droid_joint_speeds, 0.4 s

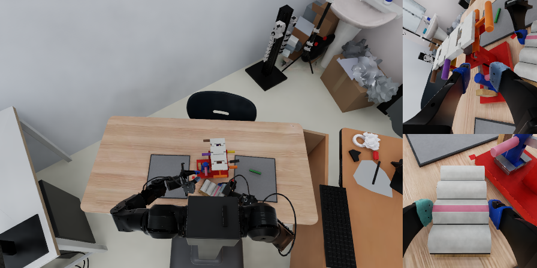R joints -3 33 -38 78 3 23 13, 200 -32 62, 43 76 -50, 87 -49 0, 63. L joints -16 -54 56 88 15 1 -36, 247 59 164, 39 -88 -27, -68 -8 -73, 23. Camera -111 17 1246, 47 2 -88, 2 -100 -2

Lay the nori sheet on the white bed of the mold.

[-0.47, 0.25, 0.15, 0.75, 0.15, -0.24, -0.33, 0.76, 0.00, 0.00, 0.00, 0.00, 0.00, 0.00, 0.00, 0.75]
